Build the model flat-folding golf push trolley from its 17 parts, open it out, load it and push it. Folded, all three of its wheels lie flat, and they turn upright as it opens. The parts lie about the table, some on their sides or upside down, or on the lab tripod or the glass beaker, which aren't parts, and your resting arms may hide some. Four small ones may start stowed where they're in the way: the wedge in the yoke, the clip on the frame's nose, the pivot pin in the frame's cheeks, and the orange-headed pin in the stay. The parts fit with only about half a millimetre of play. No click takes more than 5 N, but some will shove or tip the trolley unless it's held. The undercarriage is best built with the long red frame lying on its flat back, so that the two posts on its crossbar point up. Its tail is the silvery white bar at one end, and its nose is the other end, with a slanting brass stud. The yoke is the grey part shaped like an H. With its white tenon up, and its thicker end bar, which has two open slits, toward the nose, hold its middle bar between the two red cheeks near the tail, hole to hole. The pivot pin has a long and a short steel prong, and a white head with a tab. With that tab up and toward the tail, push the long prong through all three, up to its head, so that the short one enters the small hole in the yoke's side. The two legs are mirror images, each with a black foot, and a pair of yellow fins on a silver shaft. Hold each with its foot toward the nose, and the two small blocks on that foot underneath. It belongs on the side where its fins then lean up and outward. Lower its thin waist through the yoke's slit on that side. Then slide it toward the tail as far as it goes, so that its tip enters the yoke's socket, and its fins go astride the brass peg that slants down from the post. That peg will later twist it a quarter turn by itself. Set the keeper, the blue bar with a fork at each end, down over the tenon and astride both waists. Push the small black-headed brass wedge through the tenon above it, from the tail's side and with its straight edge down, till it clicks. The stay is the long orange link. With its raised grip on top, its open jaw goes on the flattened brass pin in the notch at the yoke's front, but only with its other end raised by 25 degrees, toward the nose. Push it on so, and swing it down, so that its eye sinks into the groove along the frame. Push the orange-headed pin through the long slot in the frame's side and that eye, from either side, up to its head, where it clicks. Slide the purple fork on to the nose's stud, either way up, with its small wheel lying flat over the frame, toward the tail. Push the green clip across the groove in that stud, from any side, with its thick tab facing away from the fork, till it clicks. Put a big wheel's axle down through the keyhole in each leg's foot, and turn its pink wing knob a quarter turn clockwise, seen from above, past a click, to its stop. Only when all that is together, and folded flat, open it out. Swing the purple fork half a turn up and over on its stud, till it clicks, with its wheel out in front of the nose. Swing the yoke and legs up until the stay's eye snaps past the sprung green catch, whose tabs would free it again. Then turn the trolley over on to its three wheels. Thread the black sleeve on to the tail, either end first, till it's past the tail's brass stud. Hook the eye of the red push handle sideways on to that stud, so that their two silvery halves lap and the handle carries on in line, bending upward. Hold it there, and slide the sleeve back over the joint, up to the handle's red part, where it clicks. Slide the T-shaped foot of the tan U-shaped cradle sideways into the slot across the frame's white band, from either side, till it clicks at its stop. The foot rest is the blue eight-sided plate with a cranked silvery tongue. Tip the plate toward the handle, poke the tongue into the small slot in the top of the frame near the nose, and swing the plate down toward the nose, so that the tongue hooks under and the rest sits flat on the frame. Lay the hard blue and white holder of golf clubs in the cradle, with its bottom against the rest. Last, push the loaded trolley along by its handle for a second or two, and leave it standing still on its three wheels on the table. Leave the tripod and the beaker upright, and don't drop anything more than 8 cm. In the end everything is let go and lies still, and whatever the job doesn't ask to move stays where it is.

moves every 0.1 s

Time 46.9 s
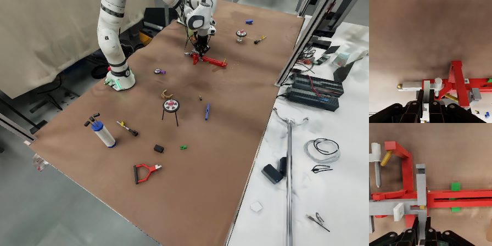C556 R530702548499600500588501453013e441569506 L524699582467571438588499452010e533556677

R502509500
R502505500
R502502500
hold
